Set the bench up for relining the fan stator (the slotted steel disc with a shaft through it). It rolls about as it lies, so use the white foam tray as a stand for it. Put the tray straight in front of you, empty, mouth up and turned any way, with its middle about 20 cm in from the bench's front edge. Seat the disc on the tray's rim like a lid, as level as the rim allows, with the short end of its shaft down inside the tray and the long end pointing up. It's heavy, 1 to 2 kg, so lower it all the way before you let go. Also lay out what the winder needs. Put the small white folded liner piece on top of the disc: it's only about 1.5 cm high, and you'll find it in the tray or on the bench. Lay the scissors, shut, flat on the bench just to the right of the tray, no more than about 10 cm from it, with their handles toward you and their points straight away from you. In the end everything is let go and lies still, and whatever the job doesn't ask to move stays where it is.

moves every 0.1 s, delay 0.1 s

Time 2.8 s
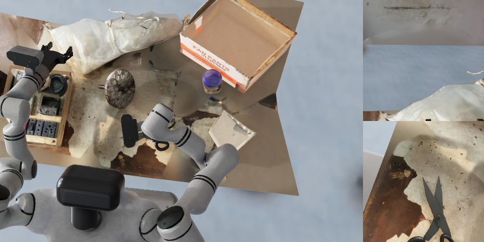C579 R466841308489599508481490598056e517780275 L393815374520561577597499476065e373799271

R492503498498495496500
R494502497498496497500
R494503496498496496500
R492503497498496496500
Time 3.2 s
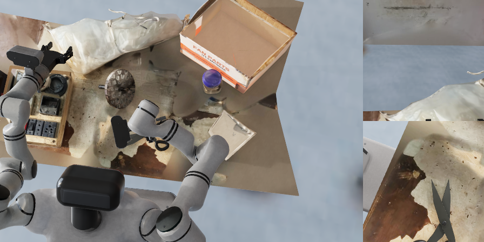C579 R464842307493600505475494597056e511778279 L393815374520561577597499476065e373799271

R493503497498496497500e491491509
R494503497498496497500e492491509
R495502498498496497500
R495501499499497497500
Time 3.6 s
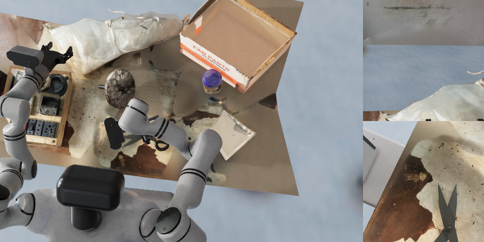C579 R461843306499600501468499595056e507776282 L393815374520561577597499476065e373799271

R496501498
hold
hold
hold
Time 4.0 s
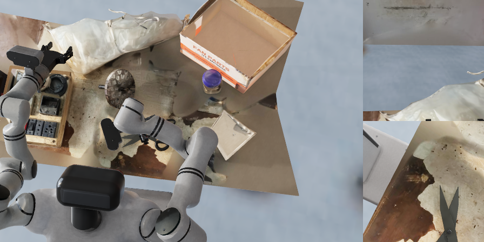C579 R460843305500600501467499594056e505775283 L393815374520561577597499476065e373799271

R490511498
R479521496499501500500
R474521494
R478522495
R482523496500501500500
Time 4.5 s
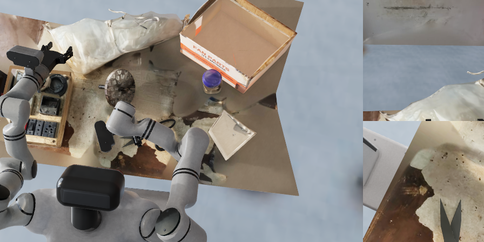C579 R453851304500600500468500595056e499778282 L393815374520561577597499476065e373799271

R486520497e491499502
R488515498e494495504
R494512500
R499511500
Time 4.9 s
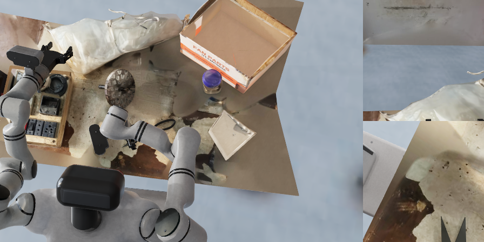C579 R448858303500600500469500595056e495778282 L393815374520561577597499476065e373799271

R500510500
R499509500
R499508500e501494504
R500507500500500500491e502492505
